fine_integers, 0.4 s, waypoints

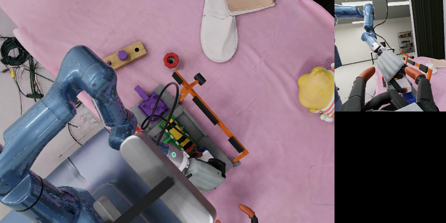R 284 -171 208, 18 97 15, 97 -16 -17, 59, tips 29 92 127, 23 141 141, 4 69 73, -14 77 68, -33 79 67. L 336 -42 101, 50 17 -85, -1 -98 -20, 49, tips -17 89 124, -3 132 151, 7 71 81, 25 77 72, 45 80 77. Camera 223 -9 1374, 10 11 -99, 74 -67 0
28359,-17129,20811,-12768,-8862,-12920,5909,2892,9178,12700,2262,14136,14067,361,6913,7340,-1359,7727,6757,-3251,7940,6732,33552,-4176,10142,-28445,974,-7671,4883,-1692,8906,12426,-316,13248,15140,705,7129,8065,2474,7683,7156,4503,7960,7704

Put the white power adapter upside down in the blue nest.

28372,-17125,20800,-12764,-8857,-12922,6620,2892,9189,12691,2262,14138,14067,361,6913,7340,-1359,7729,6746,-3251,7940,6729,33578,-4165,9094,-28377,1138,-7671,0,-1691,8871,12466,-314,13216,15136,704,7130,8061,2474,7683,7155,4506,7960,7717
